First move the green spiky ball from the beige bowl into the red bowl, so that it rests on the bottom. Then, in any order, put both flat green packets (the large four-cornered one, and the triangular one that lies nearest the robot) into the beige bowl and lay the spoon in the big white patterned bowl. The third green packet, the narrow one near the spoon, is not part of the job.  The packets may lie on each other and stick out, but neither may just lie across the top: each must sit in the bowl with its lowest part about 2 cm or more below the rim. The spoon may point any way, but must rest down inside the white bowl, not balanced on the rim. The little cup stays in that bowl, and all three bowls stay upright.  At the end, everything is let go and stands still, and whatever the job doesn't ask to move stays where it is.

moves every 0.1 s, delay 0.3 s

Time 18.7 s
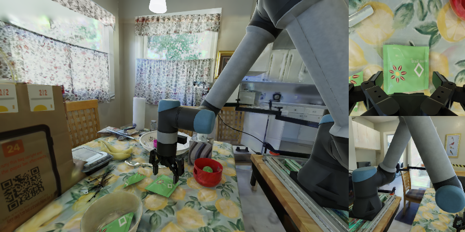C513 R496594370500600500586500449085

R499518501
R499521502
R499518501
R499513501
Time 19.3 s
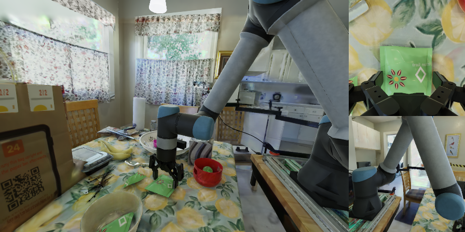C513 R496601370501600500586500449085

hold
hold
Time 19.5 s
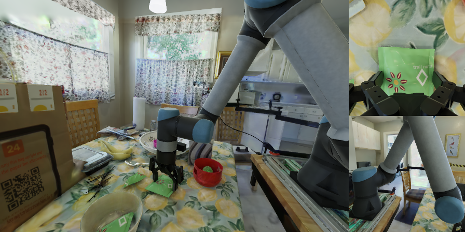C513 R496602370501600500586500449085

hold
hold
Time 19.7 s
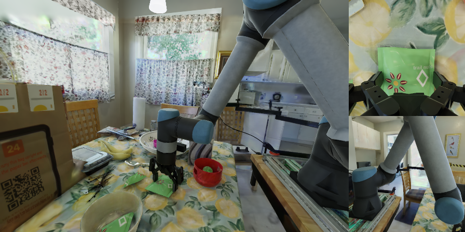C513 R496602370501600500586500449085

R499500501500500500480
R499499501500500500480
R500499501500500500481
R502497499499500500488
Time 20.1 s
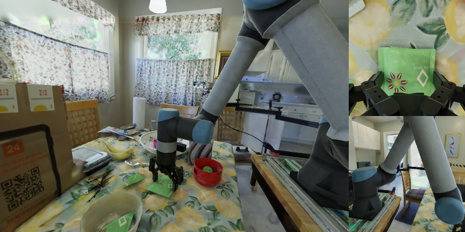C513 R496602370500600500586500449084

R501500499499500500489
R502498499500500500489
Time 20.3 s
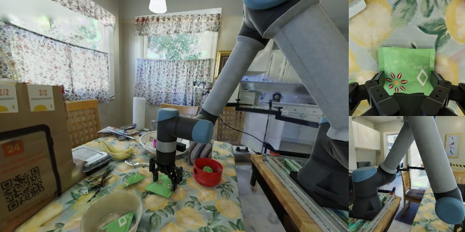C513 R496601370500600500586500449076

hold
R501493500
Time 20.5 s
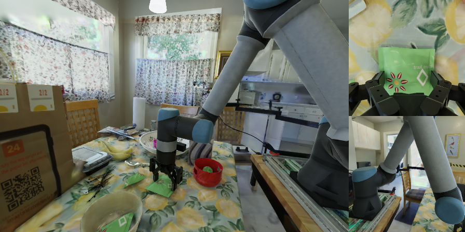C513 R496601370500600500586500449076

R500486499
R497466495500503500490
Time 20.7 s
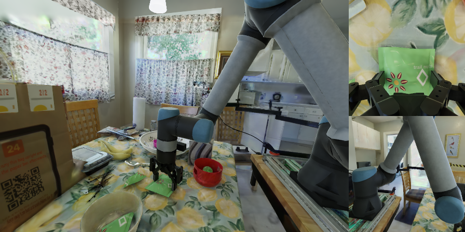C513 R496601370500600500586500449076

R494451490500506500490
R483447474500513501490
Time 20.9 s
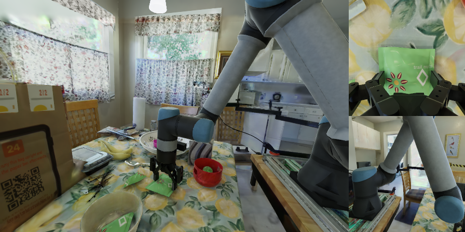C513 R496599370500600500586500449076

R475454460500516501490
R465472444500521501490
